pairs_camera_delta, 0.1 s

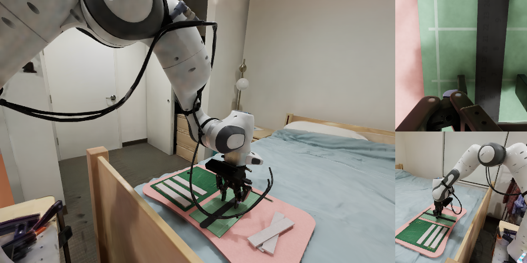R 123 268 661, -8 97 25, -73 -22 65, 52. Camera 458, 7 -96 -26

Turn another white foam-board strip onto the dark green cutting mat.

position x=+10 y=-35 z=-17 rotation rx=+0.3 ry=+1.0 rz=-0.4 grip=+3
